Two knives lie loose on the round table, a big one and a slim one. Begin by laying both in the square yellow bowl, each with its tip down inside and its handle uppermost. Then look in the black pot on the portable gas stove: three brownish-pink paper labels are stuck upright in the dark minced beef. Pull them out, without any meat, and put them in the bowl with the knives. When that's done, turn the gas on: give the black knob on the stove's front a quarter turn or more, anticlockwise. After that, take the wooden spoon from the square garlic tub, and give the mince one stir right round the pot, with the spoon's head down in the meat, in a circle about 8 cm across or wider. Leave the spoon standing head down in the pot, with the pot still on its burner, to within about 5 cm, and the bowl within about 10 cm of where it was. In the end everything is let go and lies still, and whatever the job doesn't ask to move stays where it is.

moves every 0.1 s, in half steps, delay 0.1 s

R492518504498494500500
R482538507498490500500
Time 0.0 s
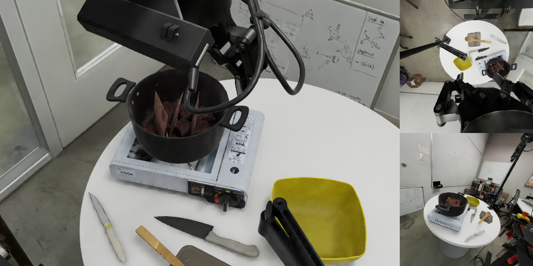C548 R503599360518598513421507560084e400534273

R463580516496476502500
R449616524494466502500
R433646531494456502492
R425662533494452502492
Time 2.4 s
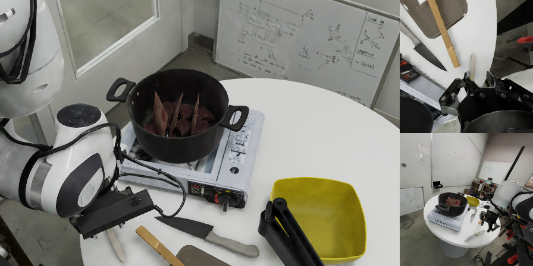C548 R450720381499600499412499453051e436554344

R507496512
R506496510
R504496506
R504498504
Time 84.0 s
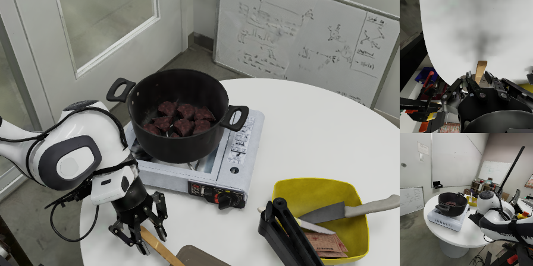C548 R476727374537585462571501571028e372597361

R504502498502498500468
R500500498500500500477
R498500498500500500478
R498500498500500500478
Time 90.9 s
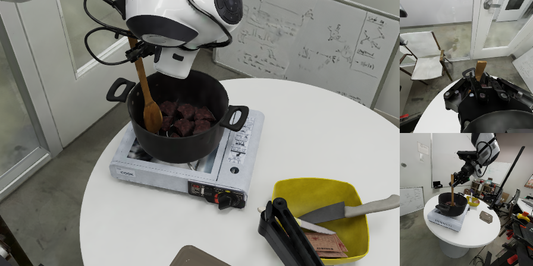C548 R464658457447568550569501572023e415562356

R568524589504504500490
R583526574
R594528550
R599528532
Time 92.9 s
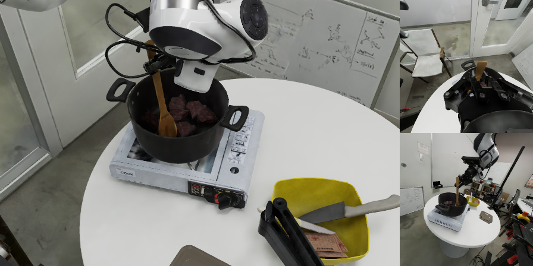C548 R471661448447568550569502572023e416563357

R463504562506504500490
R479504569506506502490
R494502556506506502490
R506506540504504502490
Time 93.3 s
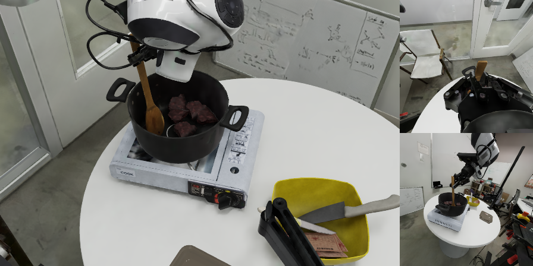C548 R464660454447568550569501572023e412563357

R511510528504504502490
R513514521504504502490
R513516519504504502490
R513516519504504502490
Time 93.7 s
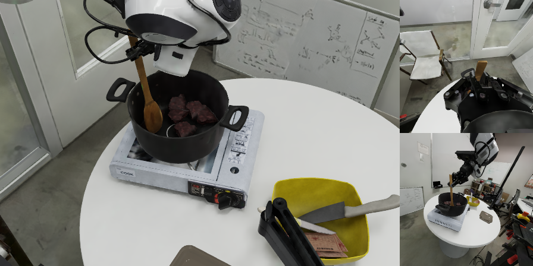C548 R464659456447568550569501572023e413563357

R513516517
R509512512
R504506508
R500500504
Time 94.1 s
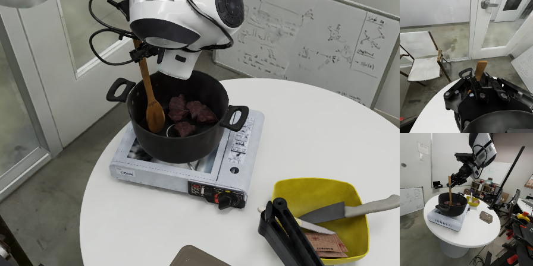C548 R466662457447567552571501571023e414565358

R498496502
R496494500
R498496498
R498496496
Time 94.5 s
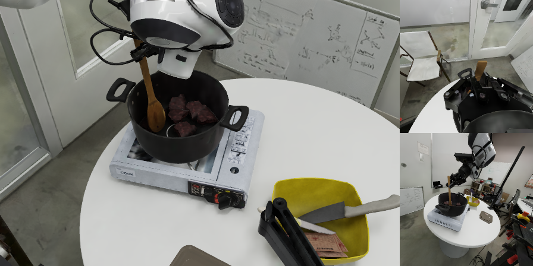C548 R466662458447567552571500571023e414565358

R498496496
R498496496
R498496496
R498496496
R498496496
R504476492504500504490
R507454486506500506490
R515422487513500511490
R517398487517500519490
R512400505519498523490
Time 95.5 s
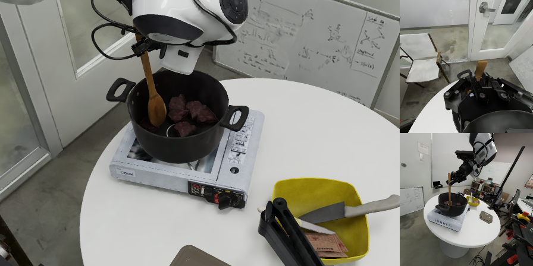C548 R468654458446563555571499571023e416563357

R507414526519498523490
R500444544519498521490
R493474558515498519490
R492520544509498514490
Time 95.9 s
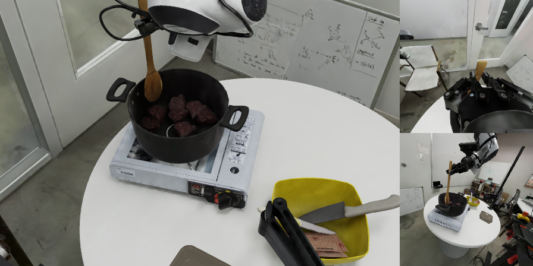C548 R469642463441551562572498570023e420561355

R499556528502496510490
R501580514496496504490
R502588510494496500490
R495582514490496492490
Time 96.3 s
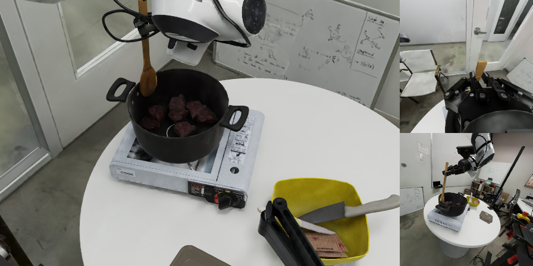C548 R468649466439548563572499570023e422565358

R489574519485496487490
R481566531477496479490
R474564537471498471490
R470560535465498470490
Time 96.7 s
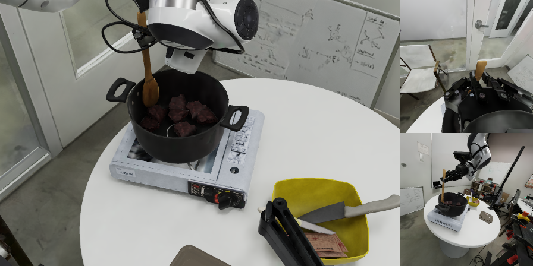C548 R466657469442555560571498570023e419569361

R471556531465498470490
R485544517471498477490
R496534506479500485490
R506528500484500491490
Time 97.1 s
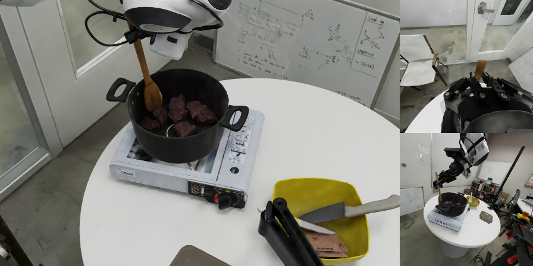C548 R461661473448567553571498571023e414571362

R508524496488500495490
R508522496488500495490
R508520496488500495490
R506518496490500496490
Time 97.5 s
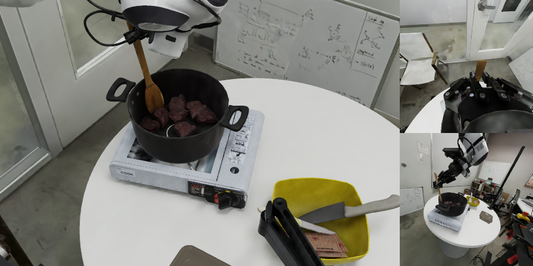C548 R462662473449569552571499571023e413572363

R504512498492498496490
R502508498
hold
R498498496
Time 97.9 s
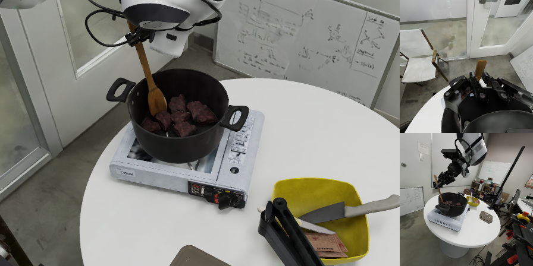C548 R462664473451572549571500571023e413574364

R498496496
R498496496
R498496496
R498496498
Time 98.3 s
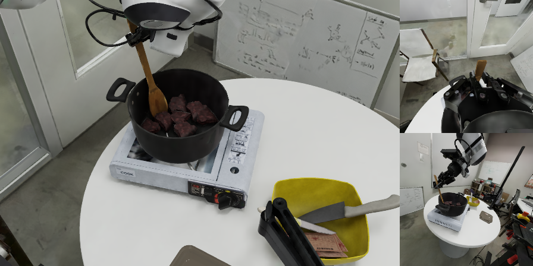C548 R462664473450572549570500571023e413574364

R498498498
hold
R498498498502500502528
R498498498502500502528
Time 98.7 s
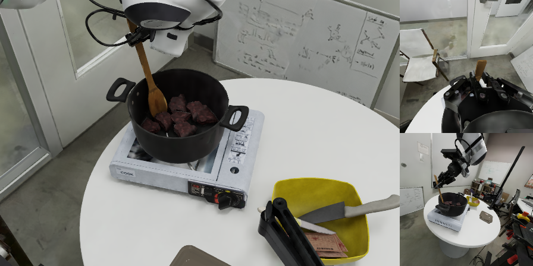C548 R462664473450572549570500571026e413574364

R498498498502500502528
R498498498502502502520
R508486490502502502512
R517472481
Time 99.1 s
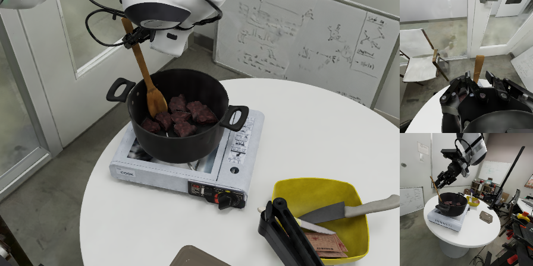C548 R462664473450572549570500571051e413574364

R532446465
R544426450
R542424450
R534432454
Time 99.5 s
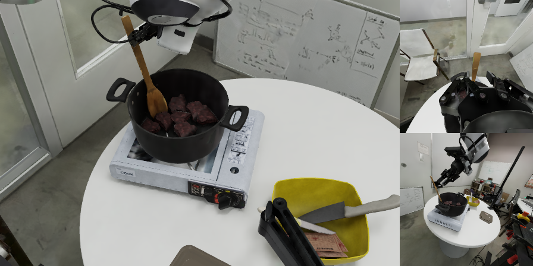C548 R470656467451572549571500570051e415570362

R517456471
R501478484
R494494492
R492500496
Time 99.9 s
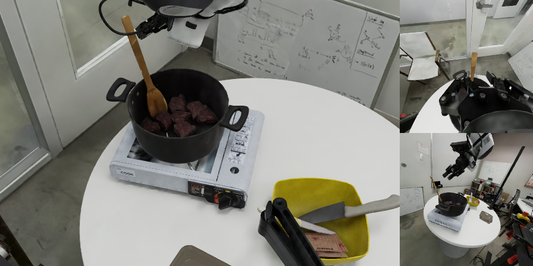C548 R472651464450571550571501570051e416567360

R492502496
R492500496
R492500498
R494498498
R496498500
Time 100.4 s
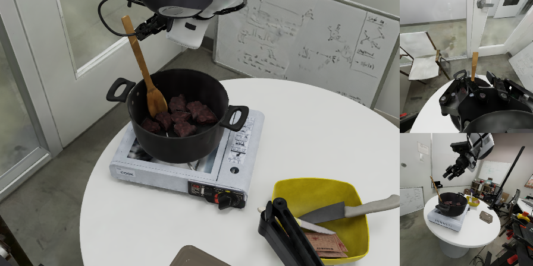C548 R471652464450571549571501571051e416567360

hold
hold
hold
hold
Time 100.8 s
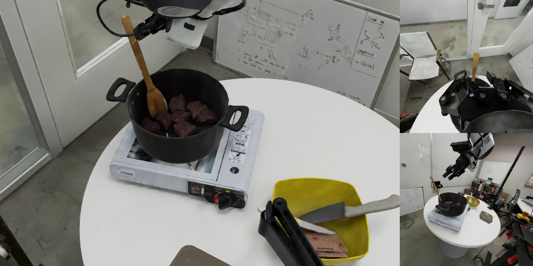C548 R471651464449571550570501571051e415566359

hold
R504502502
R504502502
hold
hold
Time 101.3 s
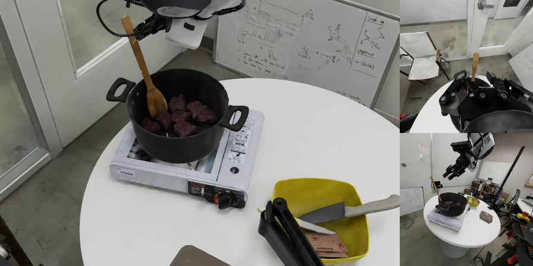C548 R471651464450571550571500571051e415566359

hold
hold
hold
hold
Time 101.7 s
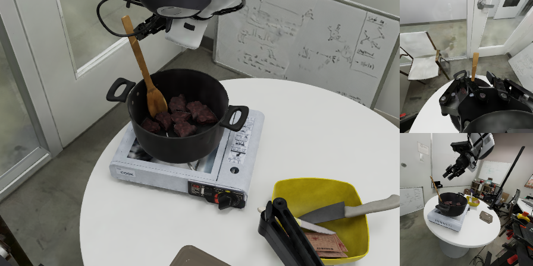C548 R471652464450571550571500571051e415566359

hold
hold
hold
hold
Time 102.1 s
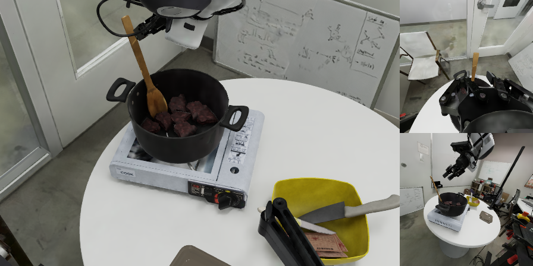C548 R471652464450571550571500571051e415566359

hold
hold
hold
hold
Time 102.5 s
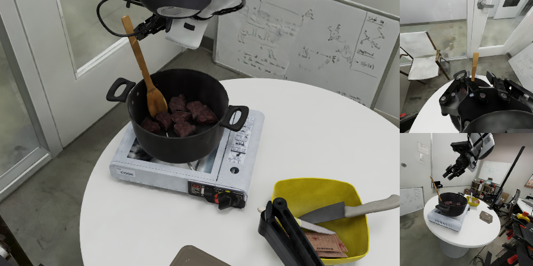C548 R471652464450571550571500571051e415566359

done
